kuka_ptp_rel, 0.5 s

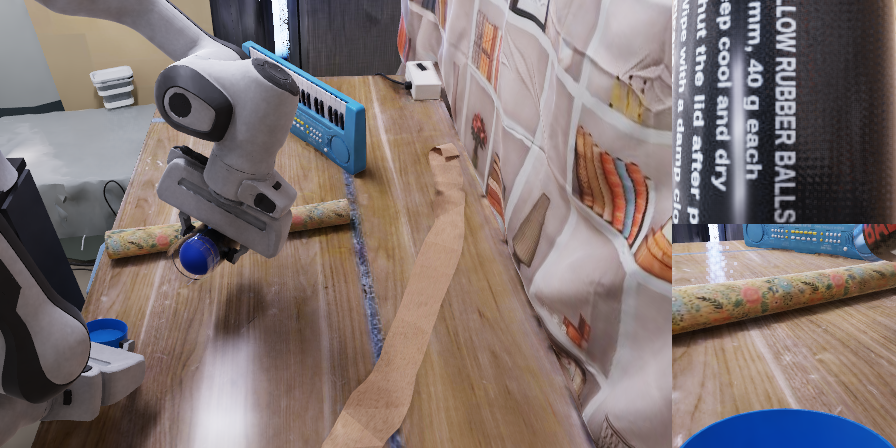R joints -10 25 -7 -151 92 115 -129, 364 -216 49, 32 83 -47, 93 -36 -1, 68. L joints -35 41 6 -89 -22 109 -41, 524 -110 132, -41 -9 -91, 85 -40 -34, 66. Camera 664 -760 707, 6 76 -64, 100 -8 0

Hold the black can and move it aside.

R: PTP_REL {A1 -0.09, A2 1.76, A3 0.10, A4 0.98, A5 0.41, A6 -0.15, A7 -0.80}
R: GRIP(60.8)
L: PTP_REL {A1 -5.38, A2 6.39, A3 2.37, A4 5.46, A5 4.91, A6 -1.04, A7 -7.12}
L: GRIP(58.8)
